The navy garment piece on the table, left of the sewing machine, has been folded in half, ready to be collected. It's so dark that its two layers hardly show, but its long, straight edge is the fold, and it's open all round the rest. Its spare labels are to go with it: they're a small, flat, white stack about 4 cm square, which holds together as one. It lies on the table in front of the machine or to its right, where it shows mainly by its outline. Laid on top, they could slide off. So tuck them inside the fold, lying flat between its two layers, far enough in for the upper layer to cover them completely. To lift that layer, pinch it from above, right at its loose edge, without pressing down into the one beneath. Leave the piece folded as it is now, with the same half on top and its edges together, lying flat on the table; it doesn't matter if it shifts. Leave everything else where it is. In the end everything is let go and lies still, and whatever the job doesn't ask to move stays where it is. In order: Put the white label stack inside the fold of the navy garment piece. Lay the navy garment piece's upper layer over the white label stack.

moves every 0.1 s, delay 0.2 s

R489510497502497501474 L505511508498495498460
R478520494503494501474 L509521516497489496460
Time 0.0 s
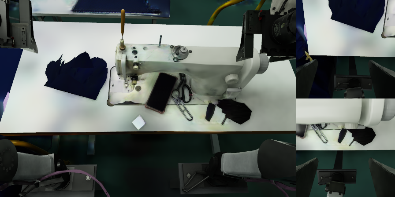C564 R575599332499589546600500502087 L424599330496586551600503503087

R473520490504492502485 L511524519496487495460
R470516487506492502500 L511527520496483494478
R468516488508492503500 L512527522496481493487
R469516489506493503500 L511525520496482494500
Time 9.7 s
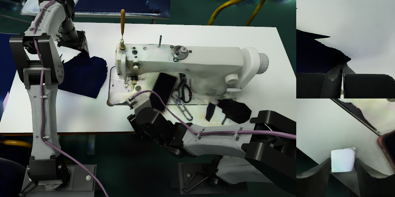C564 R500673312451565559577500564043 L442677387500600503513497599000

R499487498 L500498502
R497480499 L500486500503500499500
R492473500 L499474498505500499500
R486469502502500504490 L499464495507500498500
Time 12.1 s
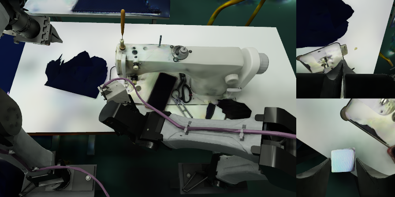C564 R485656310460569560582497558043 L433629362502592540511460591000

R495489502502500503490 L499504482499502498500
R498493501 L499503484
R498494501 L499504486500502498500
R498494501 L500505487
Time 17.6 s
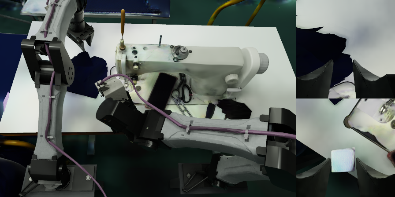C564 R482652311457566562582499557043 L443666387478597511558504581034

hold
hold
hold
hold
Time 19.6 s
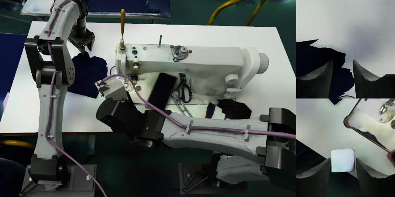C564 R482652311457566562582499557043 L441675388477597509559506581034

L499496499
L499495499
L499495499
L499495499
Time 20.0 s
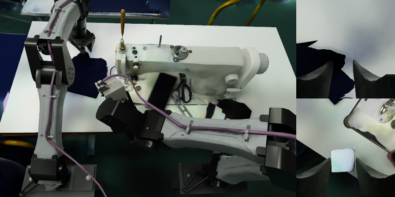C564 R482652311457566562582499557043 L441676388477597509559506580034

L499495499
L499495499
L499496499
L499496499
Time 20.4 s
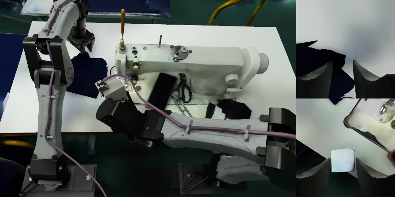C564 R482652311457566562582499557043 L441676388478597510559505581034

L500496500
L500497501
L500497501
L499497501
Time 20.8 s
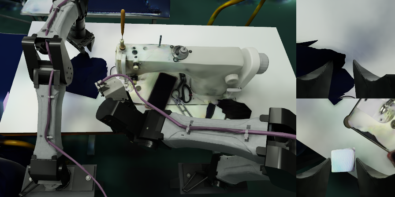C564 R482652311457566562582499557043 L441676387479597510559504581034

L500497501
L500497501
L500497501
L500497502
L500497501
L500498502
L500498502
L500498502
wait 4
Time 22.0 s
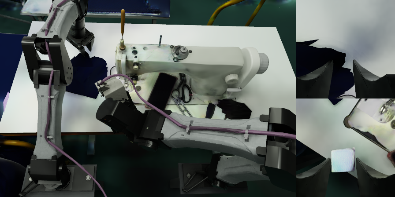C564 R482652311457566562582499557043 L441675387479597510559504581034

hold
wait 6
L500501500500500500466
L500502499500500500466
L500501499500500500486
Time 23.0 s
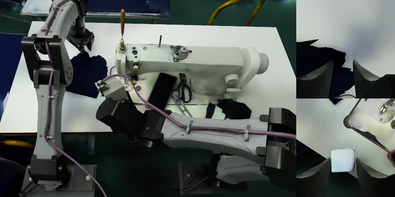C564 R482652311457566562582499557043 L441675388479597511559504581015

L500502499500500500489
L500502498499500500489
L500502497499500500489
L500501497
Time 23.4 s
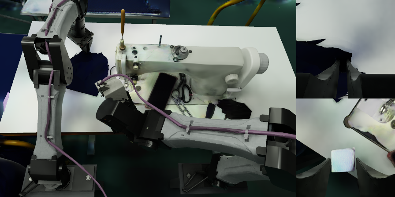C564 R482652311457566562582499557043 L441675388479597511559504581012

L500501497
hold
hold
hold
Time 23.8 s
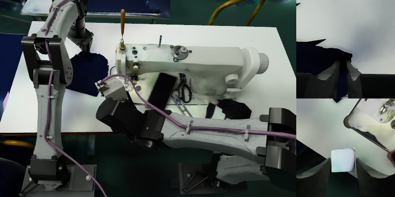C564 R482652311457566562582499557043 L441675388479597511559504581012

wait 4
L500490499502500499490
L500480497504500498490
L499472499506500498490
L499467501507500497490
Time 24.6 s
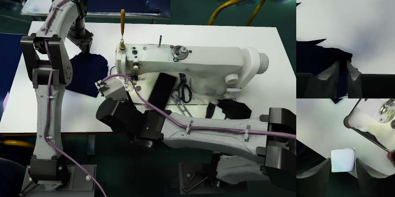C564 R482652311457566562582499557043 L441674386479597510559504581012

L498466500508500497490
L497467498508500496490
L497466495508501496490
L497464494509501496490
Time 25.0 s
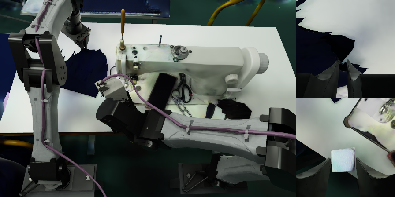C564 R482652311457566562582499557043 L441664385480597516559499581012

L496464490509501496490
L496463487510501496490
L494463484510501496490
L493464481509501496490
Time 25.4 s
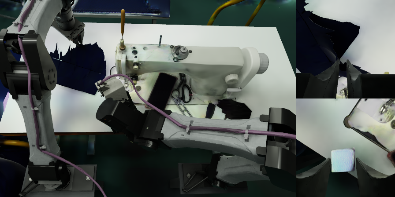C564 R482652311457566562582499557043 L439652380483595525558489581012

L492467478509501496490
L491470476509501496490
L491474474509502497490
L491476473509502497490
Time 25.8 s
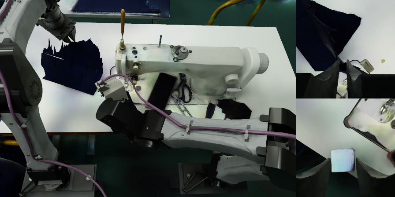C564 R482652311457566562582499557043 L437641373485593534557481580012

L493483478506502497490
L496489485504502497490
L499496493503503498490
L500499496503503498490
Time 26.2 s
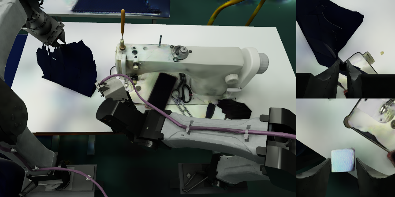C564 R482652311457566562582499557043 L433633363486590542556473578012

L500498496502503498490
L499497496502502498490
L499497497502502498490
L499497497502502498490
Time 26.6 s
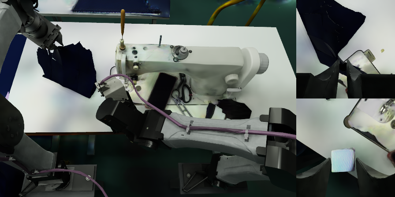C564 R482652311457566562582499557043 L433632359487589544556470577012

L500498500502502498490
L501499502502502499490
L501500504
L501500505
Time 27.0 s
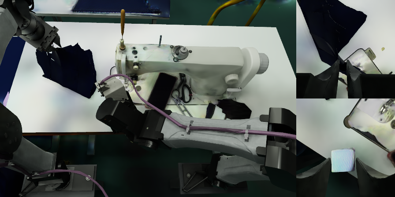C564 R482652311457566562582499557043 L432631357488589545556469577012

L501500505
L501500505
L501501504
L501501503
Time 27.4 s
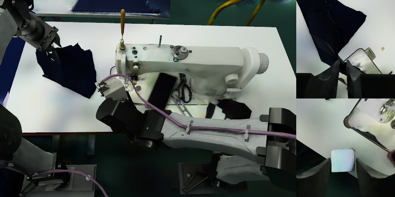C564 R482652311457566562582499557043 L432631357488588545557469576012

L501501502
L501502502
L500502502
L500502502
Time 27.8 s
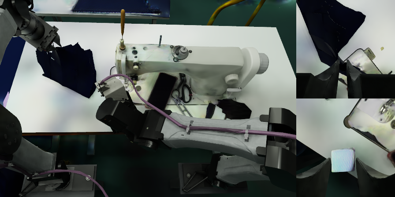C564 R482652311457566562582499557043 L432631358489588546557468575012

L500502501
L500502501
L500502501
L500502501
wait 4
L505506513498500500490
L511511525495499501490
L510509523496499501490
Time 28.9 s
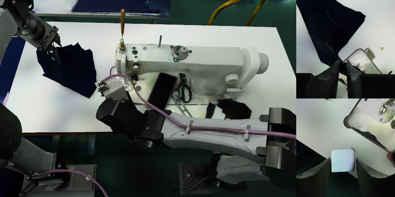C564 R482652311457566562582499557043 L432631358489588546557468575012

L513510524496499502490
L513509526496499503490
L510506523498499503490
L511511523497498503490
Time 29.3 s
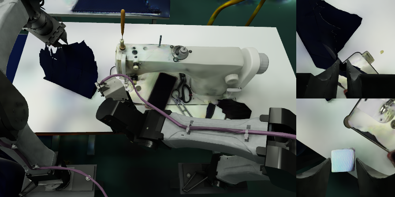C564 R482652311457566562582499557043 L435637368489591540558473577012

L511512526496498504490
L510509522498498504490
L510516521497498504490
L509519521497498504490
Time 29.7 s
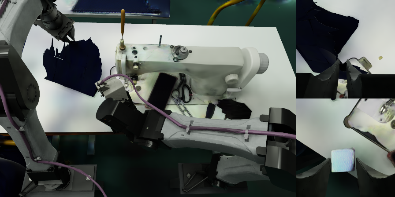C564 R482652311457566562582499557043 L438642374488593535558478578012

L507513518498498503490
L508520516496498503490
L508522518496498504490
L507516516498499504490
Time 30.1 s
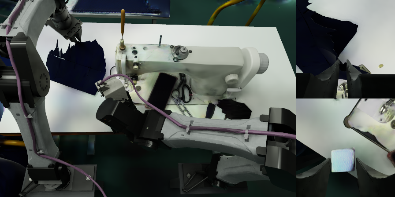C564 R482652311457566562582499557043 L440650380486594530558484580012

L507522512497499504490
L506525513496499504490
L504519510497499504490
L504527508496499504490
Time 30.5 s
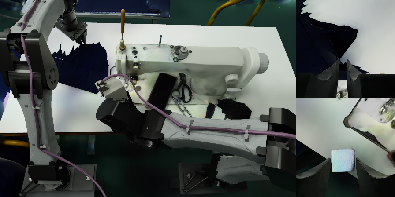C564 R482652311457566562582499557043 L442659386484595525558489581012

L503530507495499504490
L503523506496499504490
L502519503496499504490
L501513502496499504490
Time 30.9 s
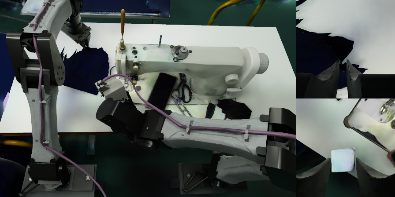C564 R482652311457566562582499557043 L442670388482596520558494581012

L501507503498499504490
L501506502499499503490
L501502501500499503523
L502500501500499503523
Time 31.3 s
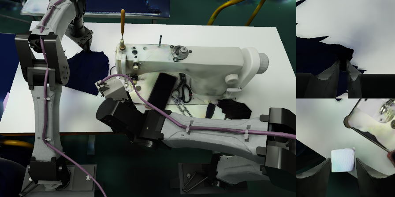C564 R482652311457566562582499557043 L442673389481597516558498582012

L502500501500499503518
L502500501
L502500500
L502500499
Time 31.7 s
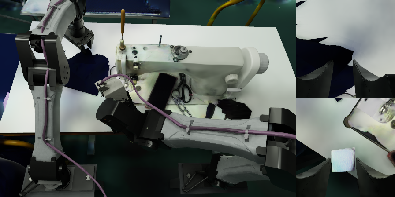C564 R482652311457566562582499557043 L442673389480597516557498582033

L501492500
L500483500
L508484498500498500500
L514489495499496499500
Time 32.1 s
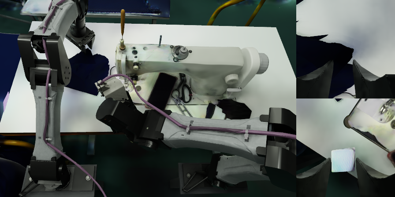C564 R482652311457566562582499557043 L442672388479597515557500582033

L519495491498495498500
L514497495499496498500
L511498496499496498500
L508497495499496498500
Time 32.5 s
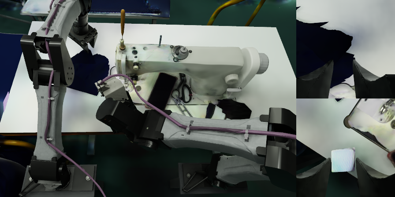C564 R482652311457566562582499557043 L447668386478597513555501584033

L509498496499496498500
L510498495499497498500
L511498496499497498500
L510498496499497498500
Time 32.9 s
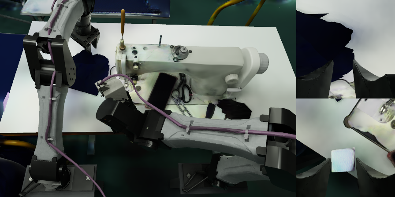C564 R482652311457566562582499557043 L449668385478597510552502586033

L510498496499497498500
L507499497499498498500
L505500498
L503500499
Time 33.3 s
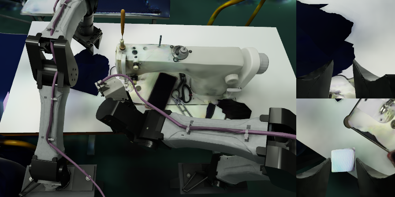C564 R482652311457566562582499557043 L452667384478597509550503587033

L503501499
L502501499
L503501499
L502501499
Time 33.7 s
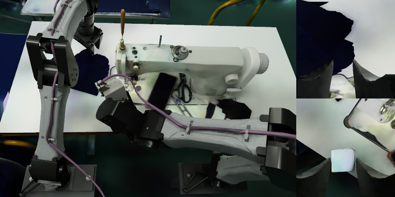C564 R482652311457566562582499557043 L452667384478597509549503587033

L502500499
hold
hold
hold
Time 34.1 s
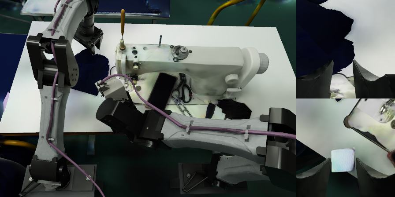C564 R482652311457566562582499557043 L453667384480598508549503587033

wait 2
L501504503501496502500
L503509505502492503500
L504513506502489504500
L503514505502489505500
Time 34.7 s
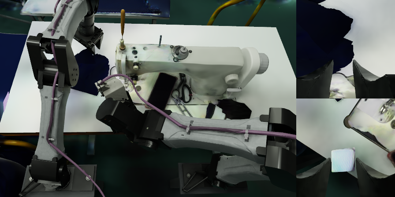C564 R482652311457566562582499557043 L453668384480598508546502589033

L501511505502489505500
L498509504502492504500
L497508504502495504500
L496508501501498503500
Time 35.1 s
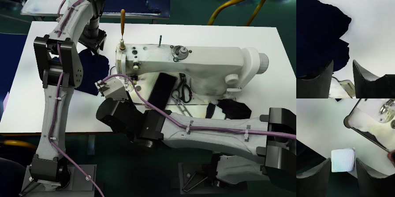C564 R482652311457566562582499557043 L456672385476597507538502593033

L496510500500499503500
L496511496499499503500
L496508497
L496505496
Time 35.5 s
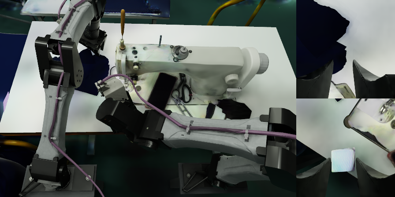C564 R482652311457566562582499557043 L455674387476597508536501593033

L497500498
L497500498
L497499499
L497498499
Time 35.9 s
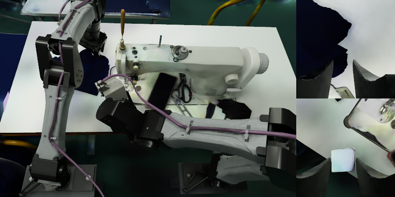C564 R482652311457566562582499557043 L455675386475597507536502593033

L497498499
L497497499
L497497499
L497497499
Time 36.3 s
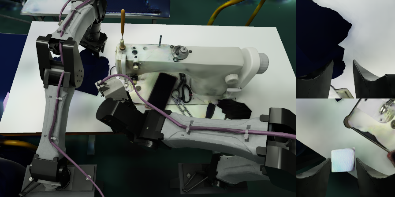C564 R482652311457566562582499557043 L455676386474596507536503593033

L498497500
L499497501
L499497501
L499497501
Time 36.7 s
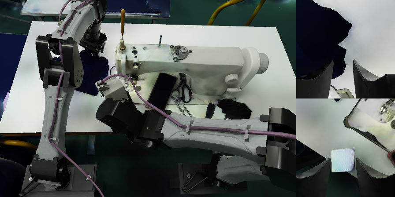C564 R482652311457566562582499557043 L455676386473596507535503593033

L500497501
L500497501
L500497501
L500497502
L500498501
L500497501
L500498501
L500498501
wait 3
L501498501500501499467
L501499500500501499467
L501499502500500499486
L502499502500500499490
L502500502501501499490
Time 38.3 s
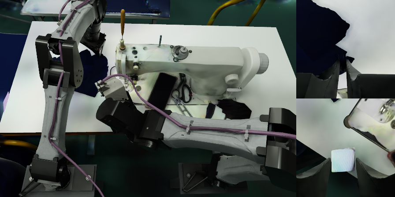C564 R482652311457566562582499557043 L455675385473596507535504593011

L501505499499501499490
L501506497
L501505496
L501505496
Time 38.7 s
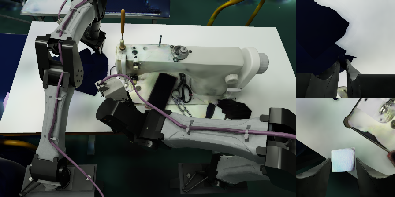C564 R482652311457566562582499557043 L455674387473596509536501593011

L501505497
L500505497
L500505497
L500505498
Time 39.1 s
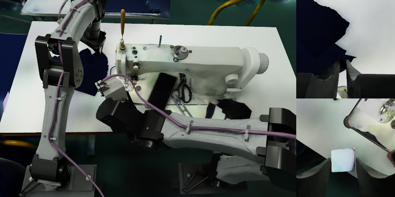C564 R482652311457566562582499557043 L455674387474596509536501593011

L500504497
L500504499
L500504499
L500503499
L500503499
L500503499
L499503499
L499503499
L500503499
L500502500
L499502500
L499502500
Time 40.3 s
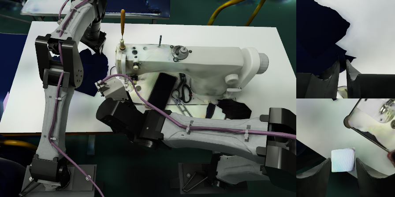C564 R482652311457566562582499557043 L455674386474596508536502593011

hold
hold
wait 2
L499489499502499500490
L499479498505499499490
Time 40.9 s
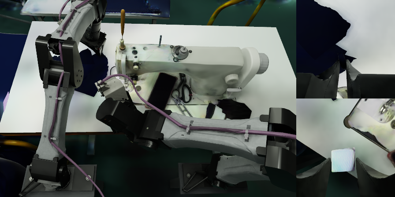C564 R482652311457566562582499557043 L455675386474596507536503593011

L499466498507500499490
L499454499510500498490
L499445501512500497490
L498440500514500497490
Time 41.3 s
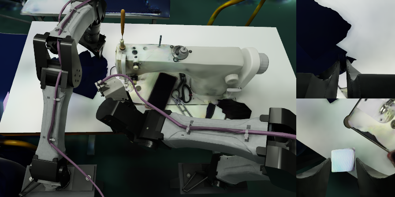C564 R482652311457566562582499557043 L455675383474596506536504593011

L497438497514499496490
L495439494514499496490
L493439489514499496490
L491439485515499496490
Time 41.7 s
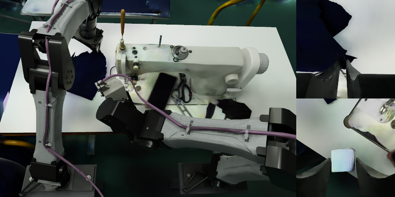C564 R482652311457566562582499557043 L455661380476596514536495593011

L489440481515500496490
L488440478516500496490
L486444474515500496490
L485448470515500497490
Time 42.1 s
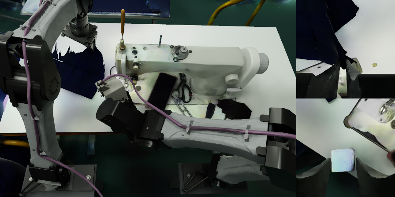C564 R482652311457566562582499557043 L453650373479595523535486592011

L485454468514500497490
L485459467513501497490
L488468477511501498490
L488472476510501498490
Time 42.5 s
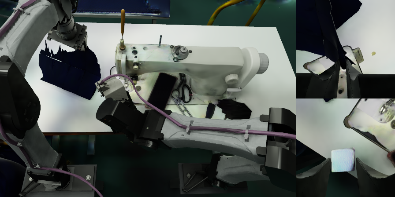C564 R482652311457566562582499557043 L449638362483593533534474591011

L487475471511501498490
L489477475509501499490
L488476473510501499490
L487480470510501499490
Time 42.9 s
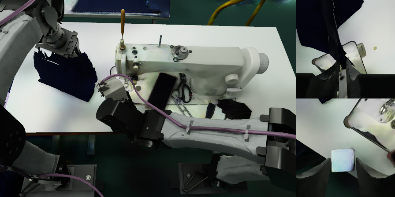C564 R482652311457566562582499557043 L446633353485591539532467589011

L489484474509501499490
L489482474510501499490
L488485470510502499491
L489487475509502499491
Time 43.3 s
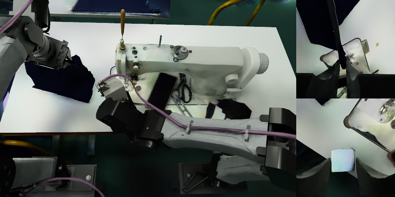C564 R482652311457566562582499557043 L443631342486588545531461586010

L489487474510502500491
L488491470509502500491
L490492474507502500491
L490492474508502500491
